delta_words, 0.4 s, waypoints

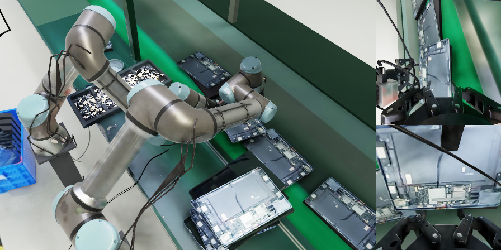R 327 1056 939, 27 96 6, -30 2 95, 87. L 171 1037 896, 67 71 21, -67 70 -24, 57. Camera 1096, 1 77 63, 100 -1 0

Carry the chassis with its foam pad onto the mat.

R left 30 up 1 near 21 tipaway 1 ccw 1 open 1 L left 27 up 6 near 22 tipaway 1 close 1
